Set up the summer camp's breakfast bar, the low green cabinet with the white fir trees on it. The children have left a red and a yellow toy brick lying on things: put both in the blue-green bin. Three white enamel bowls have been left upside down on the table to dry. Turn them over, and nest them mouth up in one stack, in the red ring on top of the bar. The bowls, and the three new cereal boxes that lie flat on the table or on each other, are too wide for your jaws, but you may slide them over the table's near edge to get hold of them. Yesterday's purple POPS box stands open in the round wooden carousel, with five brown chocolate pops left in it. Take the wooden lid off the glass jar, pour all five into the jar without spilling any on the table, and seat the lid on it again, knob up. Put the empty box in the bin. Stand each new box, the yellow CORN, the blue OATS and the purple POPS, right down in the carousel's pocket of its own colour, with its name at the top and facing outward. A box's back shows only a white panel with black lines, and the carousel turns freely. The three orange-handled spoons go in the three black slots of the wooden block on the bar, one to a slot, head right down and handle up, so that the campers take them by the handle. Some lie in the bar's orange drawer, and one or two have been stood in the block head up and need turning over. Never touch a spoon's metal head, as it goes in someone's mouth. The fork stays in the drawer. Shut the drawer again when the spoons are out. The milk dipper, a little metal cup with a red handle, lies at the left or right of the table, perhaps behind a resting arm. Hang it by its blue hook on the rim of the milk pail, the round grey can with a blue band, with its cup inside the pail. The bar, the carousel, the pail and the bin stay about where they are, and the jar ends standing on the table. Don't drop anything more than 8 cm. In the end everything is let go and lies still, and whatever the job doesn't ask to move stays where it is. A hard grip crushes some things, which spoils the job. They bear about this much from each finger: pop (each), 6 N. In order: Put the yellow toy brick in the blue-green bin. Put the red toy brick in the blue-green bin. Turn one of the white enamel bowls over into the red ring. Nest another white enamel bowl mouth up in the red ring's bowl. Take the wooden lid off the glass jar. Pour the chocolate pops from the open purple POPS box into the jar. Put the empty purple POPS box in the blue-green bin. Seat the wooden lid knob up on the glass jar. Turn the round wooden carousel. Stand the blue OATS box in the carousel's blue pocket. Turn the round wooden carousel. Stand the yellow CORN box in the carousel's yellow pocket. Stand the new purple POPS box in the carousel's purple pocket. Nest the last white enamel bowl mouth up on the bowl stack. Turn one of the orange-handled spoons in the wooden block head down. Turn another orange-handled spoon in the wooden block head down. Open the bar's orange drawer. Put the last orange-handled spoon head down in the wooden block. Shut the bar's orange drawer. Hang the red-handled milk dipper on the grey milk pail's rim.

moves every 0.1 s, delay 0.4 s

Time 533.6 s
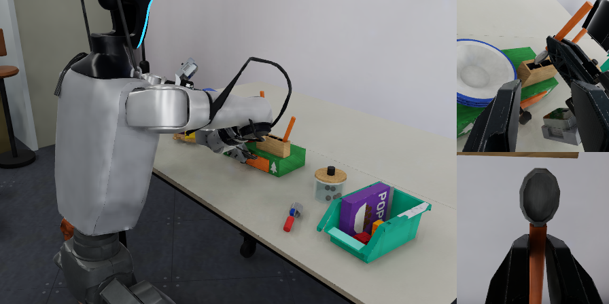C524 R523598533573495568432500573009e511576471 L496592538598521495505453412032e418601526

R502513500493500506492
R503515500492500507492
R501515501491500503492
R499519501489500498492
R497519501487500494492
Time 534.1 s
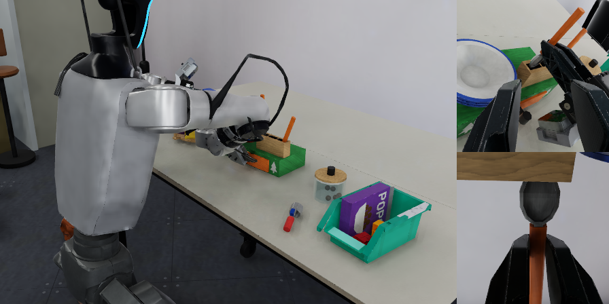C524 R523600534573500568432500573009e510576473 L496592538598521495505453412032e418601526

R497514502488499491492
R497510501492499494492
R498506500496499497492
R499504499
R499504500
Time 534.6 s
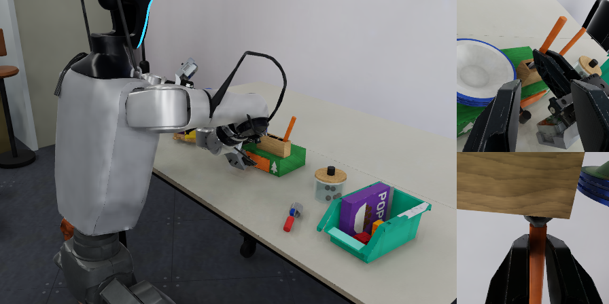C524 R523605534575506566434513574009e509576474 L496592538598521495505453412032e418601526

R499504500e498498503
R498504499
R499502499
hold
hold
hold
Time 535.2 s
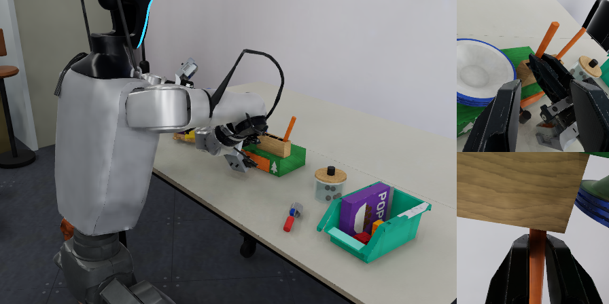C524 R523606535574506567433516573009e509576475 L496592538598521495505453412032e418601526

R499501500499500500522
R499501500500500500522
R500500500500500500516
R503498500
R502498500
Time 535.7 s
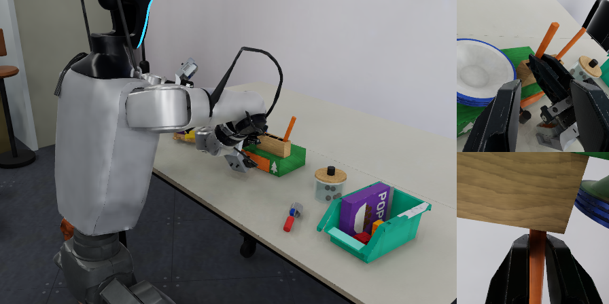C524 R523607534574506567433516572014e508575475 L496592538598521495505453412032e418601526

R502499500
hold
R492498492
R484498485
R482499485502499504500
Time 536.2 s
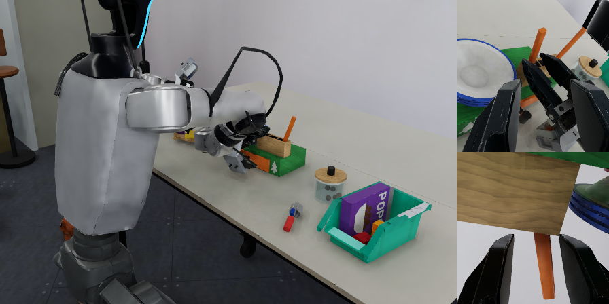C524 R522607534574507567433516572030e509575475 L496592538598521495505453412032e418601526

R486500489504498508500
R492503493510497518500
R495506495514496526500
R496506497518494536500
R496504499521493541500
R496505498522494544500
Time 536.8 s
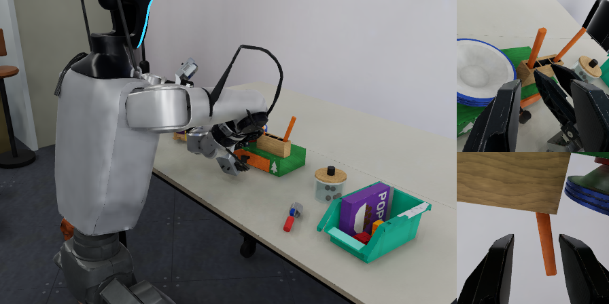C524 R518607529573510567432508573030e510575473 L496592538598521495505453412032e418601526

R494504500523494544500
R496502500522495542500
R496500500522495541500
R495500500522497542500
R492500501523497544500
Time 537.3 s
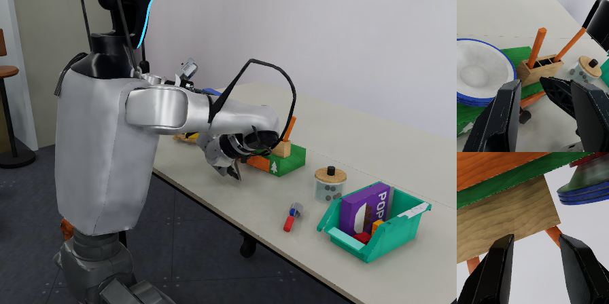C524 R518612527556529578439450562030e515580461 L496592538598521495505453412032e418601526

R491499502524500545500
R492497501523503545500
R491496502522506545500
R492496501521509545500
R491498500519513545500
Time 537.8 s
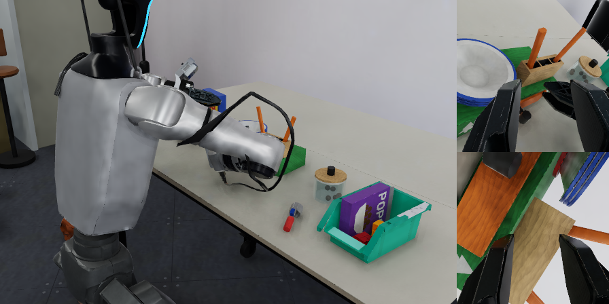C524 R517616525534533588486409540030e515588446 L496592538598521495505453412032e418601526

R491498499517515544500
R493498498515517543500
R491498498513518544500
R489499497511519544500
R489501496510520544500
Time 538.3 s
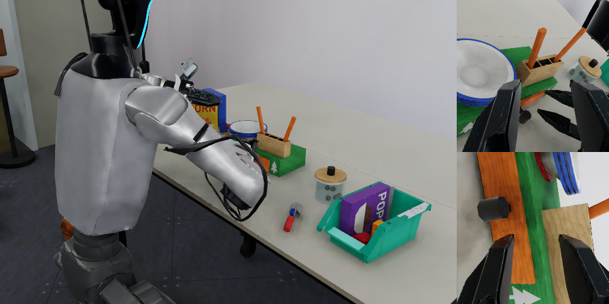C524 R514619524529530591553416511030e507598439 L496592538598521495505453412032e418601526

R490503495509520542500
R489503495509519541500
R491502496507514533500
R492501496505510525500
R494499497503505513500
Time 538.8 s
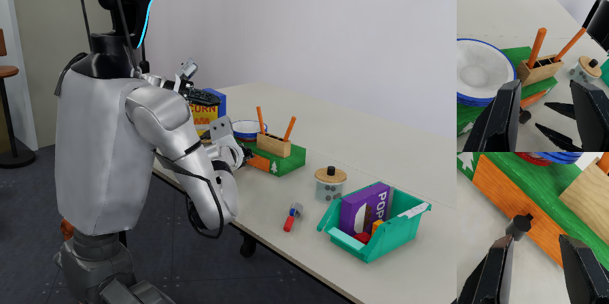C524 R509621523535539585593472475030e493609440 L496592538598521495505453412032e418601526

R493497499503502506500
R495496500
R494496501
R494496501
R494496501
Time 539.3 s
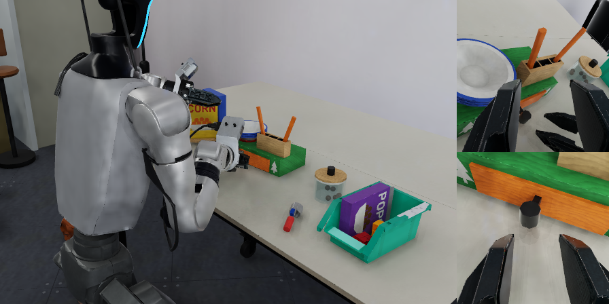C524 R508623521535545582592498462030e484613443 L496592538598521495505453412032e418601526

R494497501
R495498501
R497499500
hold
hold
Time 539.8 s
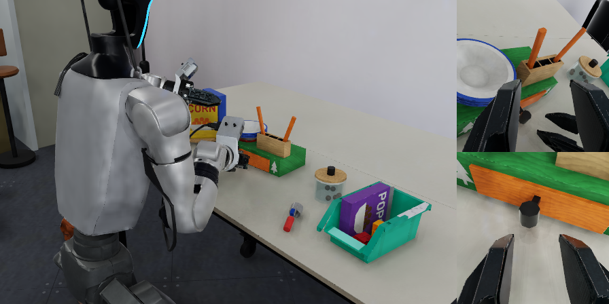C524 R508622521535544583592499462030e483613442 L496592538598521495505453412032e418601526

hold
hold
R503505508499499501500
R507509517
R510513522
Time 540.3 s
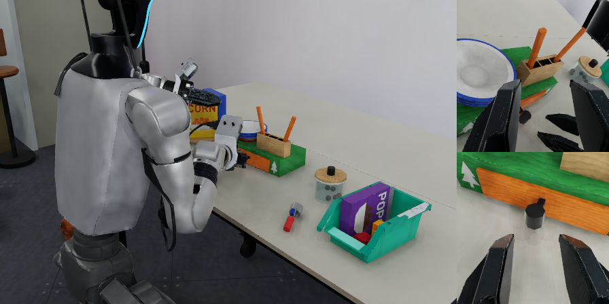C524 R507621521534543583593500462030e483613443 L496592538598521495505453412032e418601526

R512513522
R510509513
R506504506
R504500501
R504499501
R504498501
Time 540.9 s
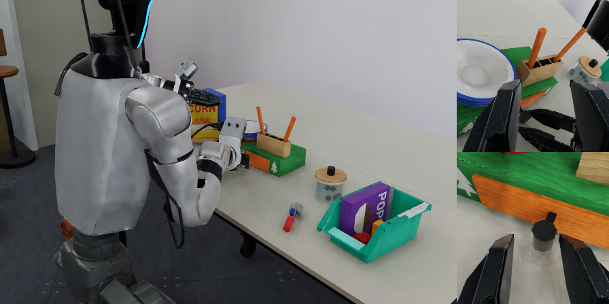C524 R509626529532545584593502463030e485612448 L496592538598521495505453412032e418601526

R503498501
R503498501
R502499500
hold
hold
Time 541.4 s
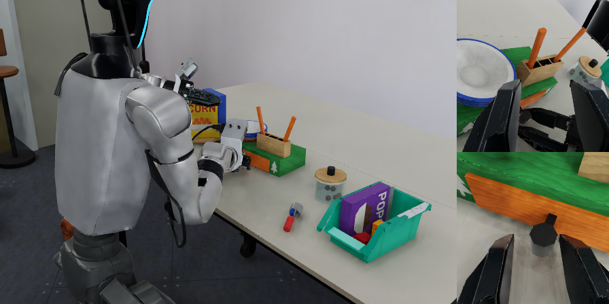C524 R510626529533545583593501463030e485612449 L496592538598521495505453412032e418601526

hold
R500499500500500500470
R500500500500500500470
R500500500500500500484
R499500500500499500485
R499500500500500500485
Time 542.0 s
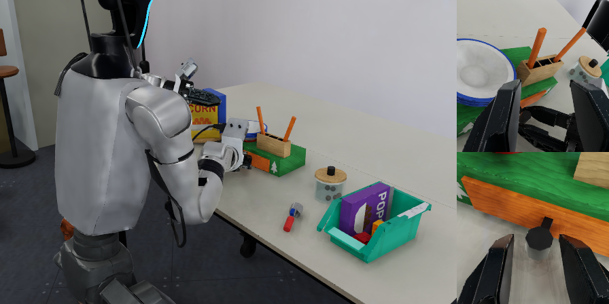C524 R510626529533544583593501463016e485612448 L496592538598521495505453412032e418601526

hold
R500500500
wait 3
R493500494
R487499488
R481499482
R479499481
R478499480
R478499480
R479499482
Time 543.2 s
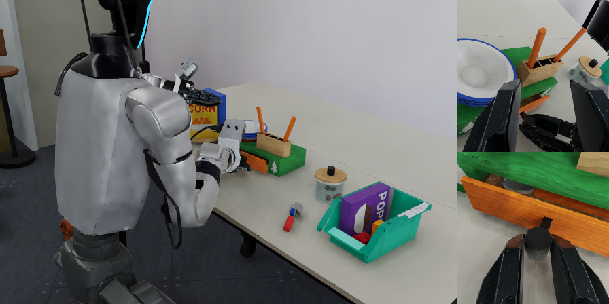C524 R507626526533544583593501463016e482613445 L496592538598521495505453412032e418601526

R481499484
R488499490
R494499495
R497499499
hold
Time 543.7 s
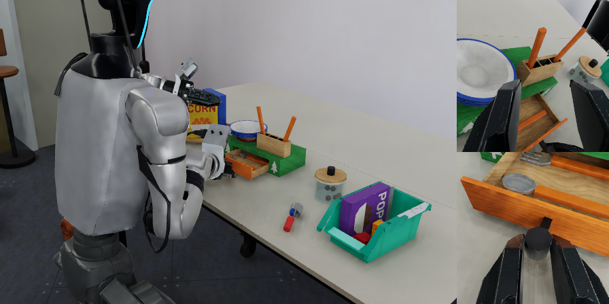C524 R498626517533545583593501463016e477613438 L496592538598521495505453412032e418601526

hold
hold
hold
hold
hold
